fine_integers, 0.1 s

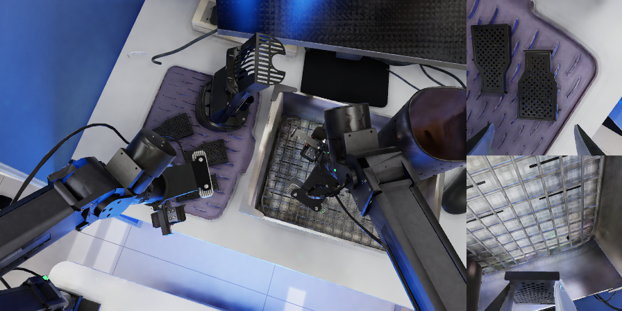R 421 -104 105, 41 10 -91, 21 96 20, 34. L 275 151 86, 28 -24 -93, -86 -50 -14, 68. Camera 165 -1 771, 28 9 -96, 29 -96 -1
42144,-10414,10470,3403,27045,2139,3373,27534,15115,8596,26038,-15451,5720,6774

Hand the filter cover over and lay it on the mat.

40603,-7406,11249,4098,28309,3878,1884,28401,14482,10998,24975,-15670,8571,6876
